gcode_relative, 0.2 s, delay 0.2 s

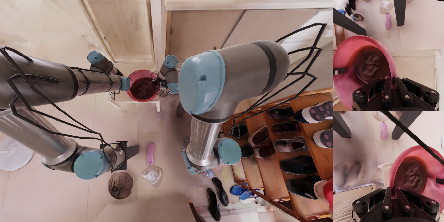R 481 3 522, 3 27 -96, 12 95 28, 7. L 508 230 525, -3 -27 -96, 12 95 -27, 7. Camera 77 -2 1320, 24 -6 -97, -9 -100 4

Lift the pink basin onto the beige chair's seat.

T1 G91 G1 X4.3 Y9.8 Z0.0 A0.0 B-0.1 C-0.7 S0.0
T2 G91 G1 X7.0 Y9.4 Z0.1 A0.0 B0.0 C-0.8 S0.4
